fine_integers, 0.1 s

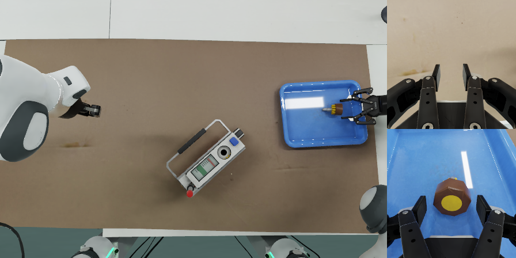R 618 -603 36, 0 80 -60, 100 -1 -1, 67. L 560 319 224, 1 0 -100, -15 -99 0, 37. Camera 440 -9 867, 11 1 -99, 1 -100 0
61761,-60346,3630,-16715,-16533,-8254,6740,56028,31856,22416,-31315,2382,-87,3650

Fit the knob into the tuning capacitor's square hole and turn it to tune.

61838,-59213,3231,-16869,-16572,-8386,6769,56028,31859,22416,-31316,2387,-77,3649
